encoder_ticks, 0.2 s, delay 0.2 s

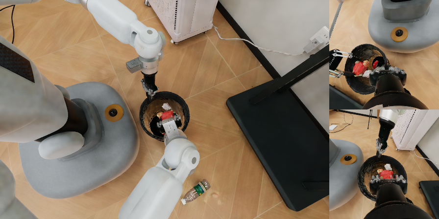R joints -48 33 -8 100 11 -14 -53, 417 -153 341, 19 64 -75, 98 -11 15, 57. L joints 3 -64 56 -87 15 -20 72, 380 -36 313, -20 -28 -94, -20 95 -24, 12. Camera 309 -348 1049, 15 30 -94, 90 -44 0
1502,2424,1960,3186,2172,1887,1442,57,2088,1317,2681,1054,2219,1825,2863,12

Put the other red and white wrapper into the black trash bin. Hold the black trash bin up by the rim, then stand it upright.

1506,2427,1956,3182,2168,1893,1440,15,2084,1318,2688,1053,2215,1827,2857,0
